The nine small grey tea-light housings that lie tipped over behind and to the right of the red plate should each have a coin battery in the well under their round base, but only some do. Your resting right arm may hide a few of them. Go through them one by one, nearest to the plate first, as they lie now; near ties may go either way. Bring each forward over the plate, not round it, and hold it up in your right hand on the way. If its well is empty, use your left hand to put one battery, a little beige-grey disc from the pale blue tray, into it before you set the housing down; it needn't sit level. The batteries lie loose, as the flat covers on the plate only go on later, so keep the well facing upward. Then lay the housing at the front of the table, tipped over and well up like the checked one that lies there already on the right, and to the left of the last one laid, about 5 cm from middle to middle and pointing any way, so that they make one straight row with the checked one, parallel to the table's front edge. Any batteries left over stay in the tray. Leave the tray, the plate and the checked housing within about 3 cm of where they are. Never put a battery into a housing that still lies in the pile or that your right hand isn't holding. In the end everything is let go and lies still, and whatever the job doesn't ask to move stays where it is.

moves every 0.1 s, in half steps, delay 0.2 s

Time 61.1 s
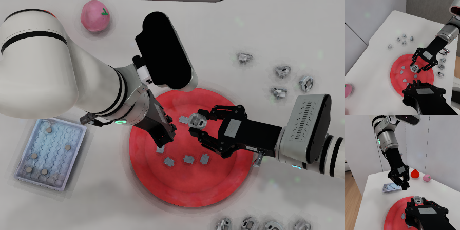C568 R511664310413537533536504593031e608602246 L502658307534593515540500408009e425563280

R494498496506488502490 L508494500
L504496502
L502498502
L502498502
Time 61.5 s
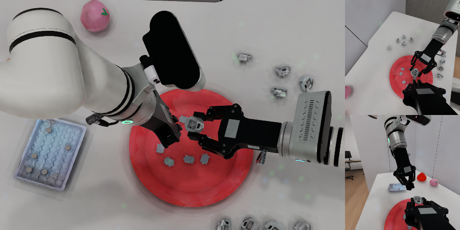C568 R511664309410534526528501596031e604603249 L504657306534593515540500408009e426563281

L502498502
L500496504
L500498502
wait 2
L512504507
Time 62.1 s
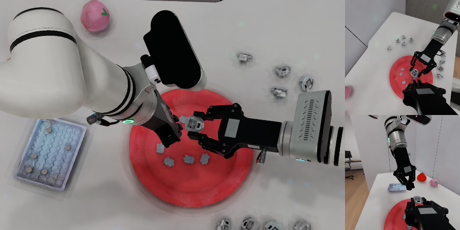C568 R510663309410534526528500596031e604603249 L504657307534593515540500408009e427563281

L523508511
L534512510
L534514508
L530514506
L526512503
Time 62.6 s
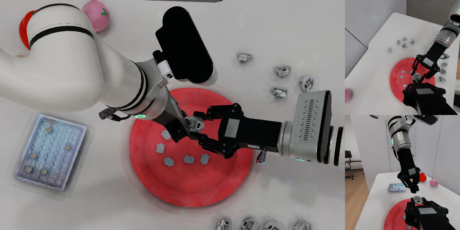C568 R510663309410534526528500596031e604603249 L509659310534593516541501409009e431565283

L518506501
L510502499
L504502498500500498514
L502502498500500498506
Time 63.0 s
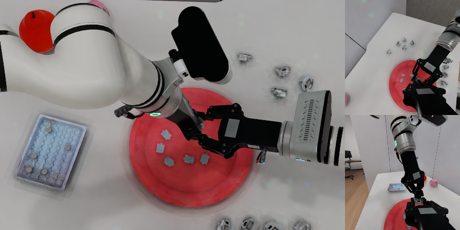C568 R510663309410534526528500596031e604603249 L512660310534593515540500408009e435566284

hold
hold
hold
hold
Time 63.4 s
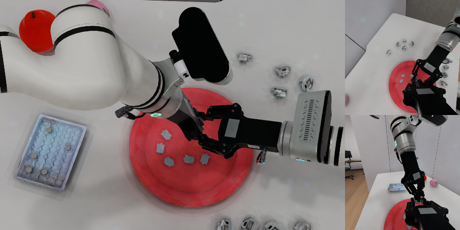C568 R510663309410534526528500596031e604603249 L512661310534593515540500408015e435566284

hold
L494486498
L490474495
L476448497
L466426492
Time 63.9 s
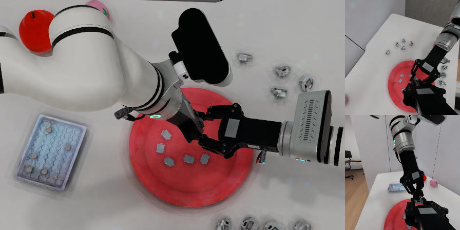C568 R510663309410534526528500596031e604603249 L512658309535593515540500408015e433564283

L476448501
L486482507
L496498504
hold
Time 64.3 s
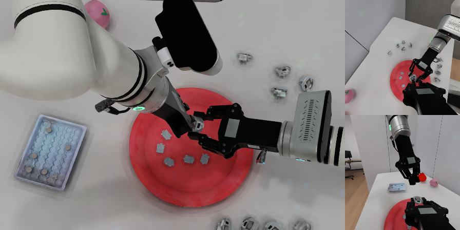C568 R510663309410534526528500596031e604603249 L508649308535592515540500408015e428559282

hold
R501506486498502496490 L470508498
R502512470497504490490 L442518497500502504500
R502514462495504488490 L424526496
R504510466495504488490 L428524496
